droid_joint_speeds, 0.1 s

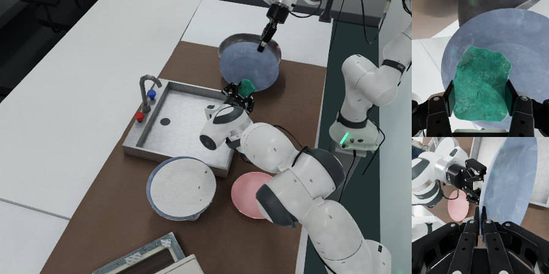R joints 38 -47 -38 -138 15 120 -9, 429 -330 355, 24 67 -70, 25 -74 -62, 5. L joints -18 33 -36 -97 -92 133 -20, 458 -247 213, -16 -98 -11, 86 -19 48, 56. Camera 301 799 1192, 19 -60 -77, -96 -29 0

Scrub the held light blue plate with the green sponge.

[-0.04, 0.04, 0.02, 0.02, 0.08, -0.02, 0.22, 1.00, -0.04, 0.11, -0.01, 0.10, -0.02, -0.01, 0.02, 0.81]
